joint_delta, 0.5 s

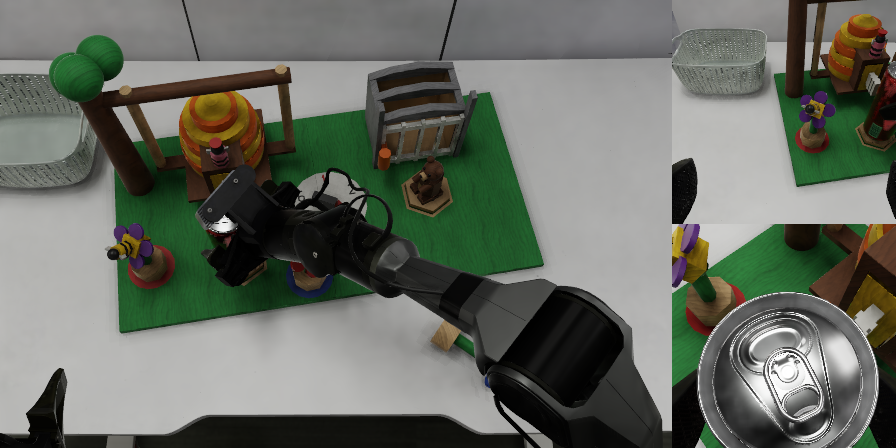R joints 50 121 -83 24 15 -32, 336 133 118, 35 61 -71, 87 -50 0, 79. L joints 0 0 -30 0 62 -1, 110 307 268, 86 0 -51, 0 -100 1, 100. Camera -1 -8 889, 41 1 -91, 2 -100 0

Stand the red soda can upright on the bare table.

R500500500500500500437
